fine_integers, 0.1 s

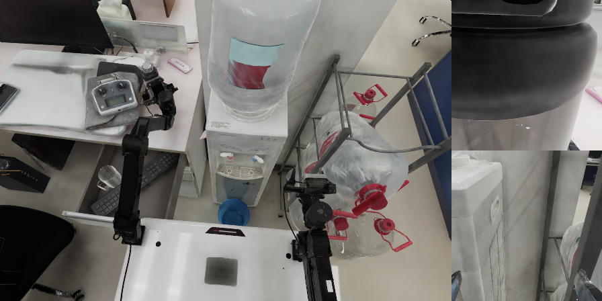R 244 -291 162, 100 1 -6, 1 -100 3, 88. L 640 357 79, 81 57 -9, 58 -82 0, 70. Camera -124 -29 965, 46 3 -89, 9 -100 1
24413,-29122,16214,22745,461,21432,8780,64002,35687,7901,-19623,-6203,-17939,6959

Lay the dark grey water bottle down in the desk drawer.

24414,-29120,16229,22745,458,21436,8780,63695,35402,8901,-19713,-6122,-17950,2831
